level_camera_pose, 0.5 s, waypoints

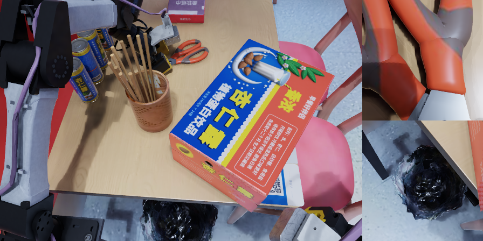R 113 384 15, -51 75 42, 63 -1 78, 94. L -70 568 552, 62 78 11, 17 0 -99, 59. Camera 581, -4 86 51, 100 5 0
R528596254449575542563499578094 L482642388562578511517500401059

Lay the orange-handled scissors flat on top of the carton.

R528596254449575542563498578094 L475645391556582513526498404046
